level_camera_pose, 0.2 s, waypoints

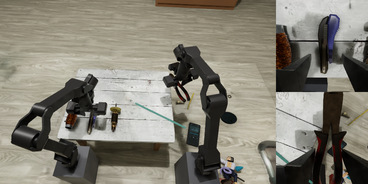R 243 747 564, 1 100 0, 94 -1 35, 41. L -228 783 396, 0 100 0, 100 0 -3, 54. Camera 1140, 2 82 57, 100 -2 0
R561687391501600500594499535041 L443696349500600500600500497054

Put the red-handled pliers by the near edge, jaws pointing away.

R561687391500600499594500535000 L443696349500600499600500497054
